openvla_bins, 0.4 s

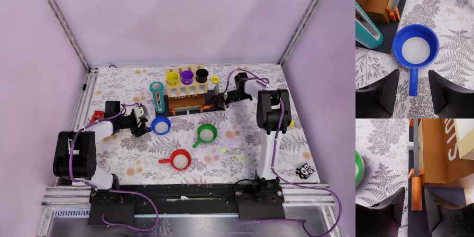R 166 -68 1080, -91 23 34, -13 -95 30, 35. L -143 30 1016, 82 -6 56, 36 82 -45, 48. Camera 967, -2 -50 -86

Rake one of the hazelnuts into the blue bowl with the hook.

127 128 127 128 128 128 101 118 127 130 130 131 126 143
